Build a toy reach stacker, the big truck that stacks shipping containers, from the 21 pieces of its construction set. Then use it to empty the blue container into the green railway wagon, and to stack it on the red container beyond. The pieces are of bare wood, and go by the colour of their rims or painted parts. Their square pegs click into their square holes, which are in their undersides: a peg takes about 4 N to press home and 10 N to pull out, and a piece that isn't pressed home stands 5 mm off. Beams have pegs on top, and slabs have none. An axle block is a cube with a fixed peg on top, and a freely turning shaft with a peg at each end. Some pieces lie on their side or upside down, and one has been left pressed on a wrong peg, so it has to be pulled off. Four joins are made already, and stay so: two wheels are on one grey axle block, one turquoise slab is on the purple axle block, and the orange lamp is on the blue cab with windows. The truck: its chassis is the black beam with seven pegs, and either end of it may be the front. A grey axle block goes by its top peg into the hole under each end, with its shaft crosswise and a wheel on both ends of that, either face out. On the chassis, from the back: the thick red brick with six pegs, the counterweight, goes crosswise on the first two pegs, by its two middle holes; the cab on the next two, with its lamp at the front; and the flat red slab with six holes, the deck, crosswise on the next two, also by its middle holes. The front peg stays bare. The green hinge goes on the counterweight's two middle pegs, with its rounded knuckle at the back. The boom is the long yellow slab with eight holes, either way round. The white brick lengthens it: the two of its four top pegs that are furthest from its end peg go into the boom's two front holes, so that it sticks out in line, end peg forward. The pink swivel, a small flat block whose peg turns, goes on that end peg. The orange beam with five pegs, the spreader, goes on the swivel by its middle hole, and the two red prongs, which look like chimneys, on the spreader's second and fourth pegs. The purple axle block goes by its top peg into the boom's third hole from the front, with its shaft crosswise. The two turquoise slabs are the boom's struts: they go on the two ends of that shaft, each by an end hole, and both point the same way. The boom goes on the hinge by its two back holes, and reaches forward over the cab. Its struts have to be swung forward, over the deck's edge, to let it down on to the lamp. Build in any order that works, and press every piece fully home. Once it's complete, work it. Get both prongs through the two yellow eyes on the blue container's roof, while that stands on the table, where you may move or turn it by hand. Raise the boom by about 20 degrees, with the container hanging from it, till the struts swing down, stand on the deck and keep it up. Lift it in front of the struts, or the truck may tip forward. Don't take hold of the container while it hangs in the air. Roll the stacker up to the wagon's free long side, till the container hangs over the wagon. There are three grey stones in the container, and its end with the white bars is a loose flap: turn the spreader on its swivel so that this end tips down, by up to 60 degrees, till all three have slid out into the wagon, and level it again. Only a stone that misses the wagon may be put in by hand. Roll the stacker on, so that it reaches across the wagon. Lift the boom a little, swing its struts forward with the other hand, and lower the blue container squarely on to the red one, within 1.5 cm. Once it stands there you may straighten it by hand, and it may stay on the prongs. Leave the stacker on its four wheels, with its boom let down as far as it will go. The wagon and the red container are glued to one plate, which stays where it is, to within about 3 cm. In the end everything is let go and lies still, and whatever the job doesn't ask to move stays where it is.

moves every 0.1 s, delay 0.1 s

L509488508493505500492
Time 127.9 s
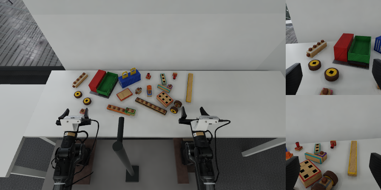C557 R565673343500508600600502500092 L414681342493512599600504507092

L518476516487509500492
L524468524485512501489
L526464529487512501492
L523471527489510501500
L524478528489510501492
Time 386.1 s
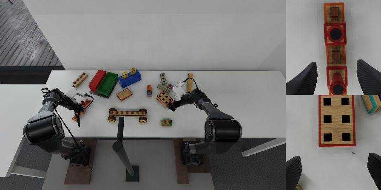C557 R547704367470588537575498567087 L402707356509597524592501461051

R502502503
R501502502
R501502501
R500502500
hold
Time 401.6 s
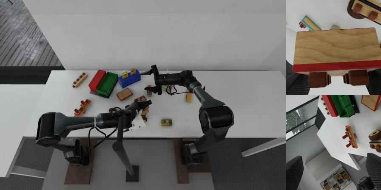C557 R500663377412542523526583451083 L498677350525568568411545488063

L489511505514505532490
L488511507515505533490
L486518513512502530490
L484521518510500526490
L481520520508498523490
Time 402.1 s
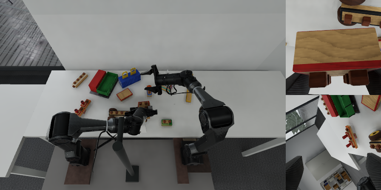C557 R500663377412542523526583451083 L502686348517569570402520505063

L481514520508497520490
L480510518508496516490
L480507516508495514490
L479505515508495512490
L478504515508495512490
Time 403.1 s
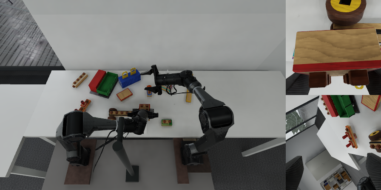C557 R500663377412542523526583451083 L503696352513572568401511507063

L475497513508494512490
L475495512509494512490
L475495512509494512490
L475495512509494512490
L475495512509495512490
L476495511508494511490
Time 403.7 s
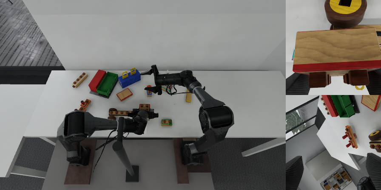C557 R500663377412542523526583451083 L503697353512571570401509508063

L478495509506494509490
L481495506504494507490
L484496504503495505490
L488497503502496504490
L492497502502497503490
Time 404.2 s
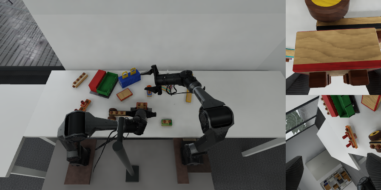C557 R500663377412542523526583451083 L498696354505568573400502505063

L496498501
L498498500
hold
hold
hold
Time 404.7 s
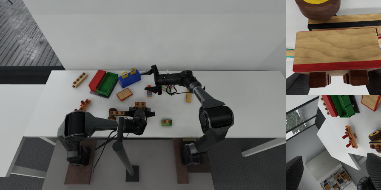C557 R500663377412542523526583451083 L497696355503568574400500503063

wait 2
L501503500
L501506499499500500490
L500508499
L500508499498500501490
L501509499
L501509499
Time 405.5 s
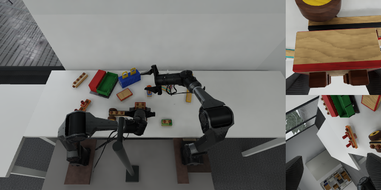C557 R500663377412542523526583451083 L497697355502568574400500502063

L501509499
L501509499
L501508499
L501507499
L501506499
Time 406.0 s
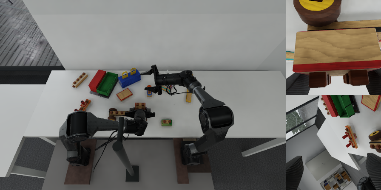C557 R500663377412542523526583451083 L497698355501568573400500502063

L501505499
L501504499
L500503500
hold
hold
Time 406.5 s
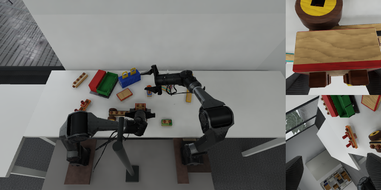C557 R500663377412542523526583451083 L497699354502569573400500503063

hold
hold
L499506499
L499511498498500501490
L498516497497500502490
L496521495496499503490
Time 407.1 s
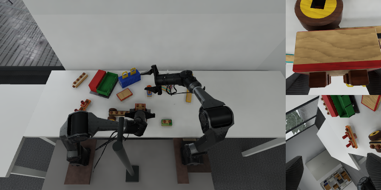C557 R500663377412542523526583451083 L497700354502569573400500503063

L495524494495499503490
L494528492494499504490
L494527492494499504490
L495525493495499504490
L495524493495499504490
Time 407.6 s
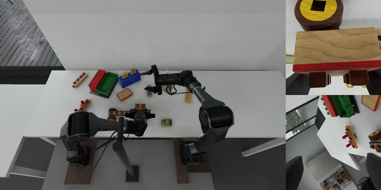C557 R500663377412542523526583451083 L497701354502569573400500502063

L494523493495499503490
L496514496497500502490
L499506498498500501490
L500502499499501500490
L500497501500501499490
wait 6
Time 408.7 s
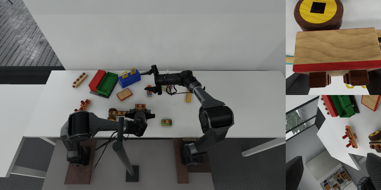C557 R500663377412542523526583451083 L497701354502569573400500503063

hold
hold
hold
R510510492494503497495 L501500500500500500521
R519520485489506494495 L501500500500500500521
R520521483488507494500 L501500500500500500517
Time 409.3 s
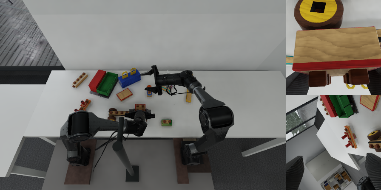C557 R502665375414545523527580446079 L497701354503569572400500503082

R522523481487508494493
R525525480486509493493
R522522483487508494500
R523524482487509494494 L499494495
R525527480485510493494 L498490490
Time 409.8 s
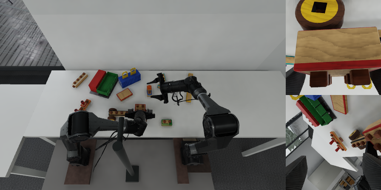C557 R511673367420556522527567430070 L497701354503569572400501504083

R522525482487508494500 L498489489
R524527481486508493493 L498484484
R526529479485509492493 L497480479
R522526481486508493500 L497481480500498501500
R523528479485508493495 L497489488
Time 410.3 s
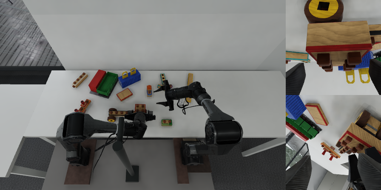C557 R520683360428566521522551417061 L498695348504569573400501504083

R525530477483508493495 L497496494
R522527478485507494500 L497499498
R523529476484507493500 L498499498
R525531475483508493500 L499500498
R522528477484507494500 L499500498
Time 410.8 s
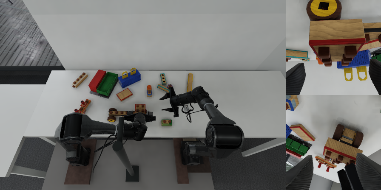C557 R529691353436575516515533407057 L497694347502569572400501503083

R523529476484507493500
R522529475484506493500
R522528475484506493500
R515522480488503495500
R513519482489503496500
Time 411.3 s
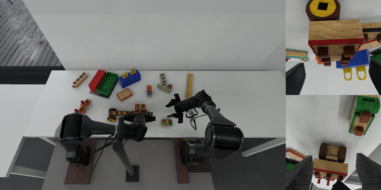C557 R537699347443581510507517402057 L497693346502569573400500502083

R512519482489502496500
R512519482488502496500
R511519482489502497500
R510518483489502497500
R508518483490501498500
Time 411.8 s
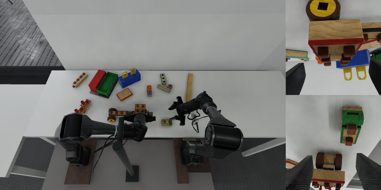C557 R541702344446583508502511401057 L497693346502569573400500502083

R508517483490501497500
R508517483490500497500
R508517484490500497500
R506515485491500498500
R505513486492499499500
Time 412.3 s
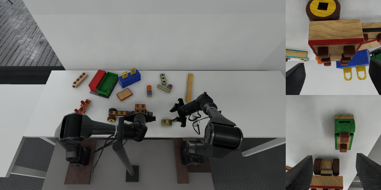C557 R543704342447585506500506400057 L497693346502569573400500502083

R504512487493499499500
R503511488494498499500
R502511487494498499500
R502511487494498499500
R502509490495498499500
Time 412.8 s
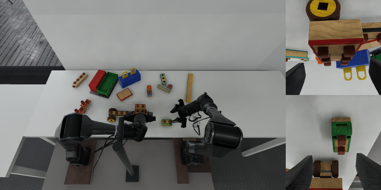C557 R543706341447585503500504400057 L497693346502569573400500502083

R501505494497499499500
R501502497
R500501498
hold
hold
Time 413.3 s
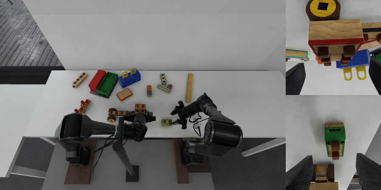C557 R544707339448586501501501400057 L497693346502569573400500502083

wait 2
R492513499
R485526499499499500500
R487524501
R487522505
R485523505
R487520504
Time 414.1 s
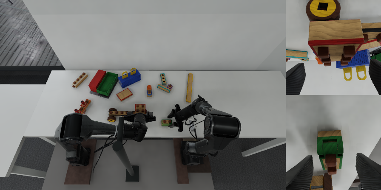C557 R539717338448586498501498400057 L497693346502569573400500502083

R491514504
R495506504
R497502504
R498500503
R499500502
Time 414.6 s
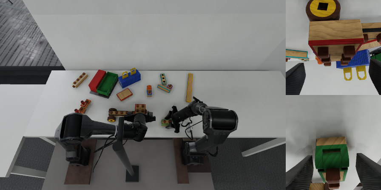C557 R537720338448586499500499400057 L497693346502569573400500502083

R499500502
R499500502
R499500502501499500460
R500500501501500500460
R500499501501500500460
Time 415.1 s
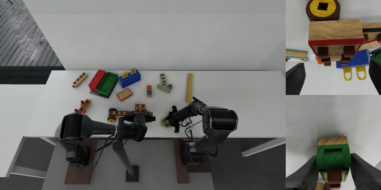C557 R537720339448586499501500400031 L497693346502569573400500502083

R500499501501500500471
R500500500500500500471
R500500500500500500471
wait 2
R498487502 L486494500
R495475503 L472489500
R494470504 L466487500
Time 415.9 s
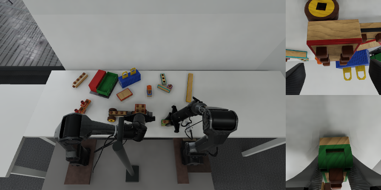C557 R536718339448586500501501400031 L494692346502569573400500503083

R488467507500500500490 L464486501
R482467512 L463487502
R477466516 L461487502
R483475513 L472492501
R482475512501501500490 L472493501
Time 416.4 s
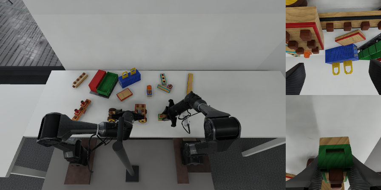C557 R529706344448586499502500400031 L480686346503569573400501503083

R478473514 L469492501
R473468517 L464491501
R481475514 L473494501
R478479511501503500490 L485500501
R472480510 L495503501
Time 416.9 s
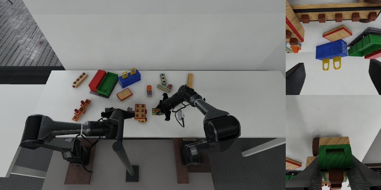C557 R520698348448586499503501400031 L470681346503568573400502503083

R464477511 L498505501
R474482510502503501490 L498505501
R474485508502503501490 L499504501
R473487507502503501490 L500504501
R471486508502503501490 L501503501
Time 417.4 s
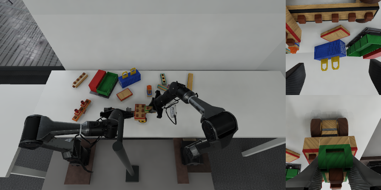C557 R508693348449586497503498400031 L469682346502569573400501502083

R473486509503503501490 L501502500
R478487510504503502490 L502502500
R485488511504504502490 L502502500
R488492511504504502490 L502501500
R489494511505503502490
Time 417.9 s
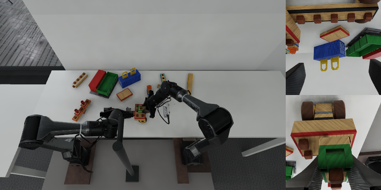C557 R501692347450586495503495400031 L469682346502569573400501502083

R489495512505503502490
R489495512505503502490
R488495512505504502490
R488495512505504503490
R490493512506503503490
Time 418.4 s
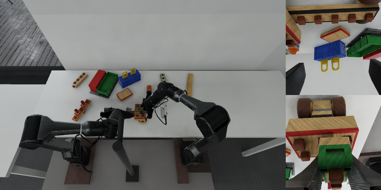C557 R498695347450587494502495400031 L469682346502569573400501502083

R493491512506503503490
R494490512505503503490
R495490511505503503490
R495490511505503503490
R495490511505503503490
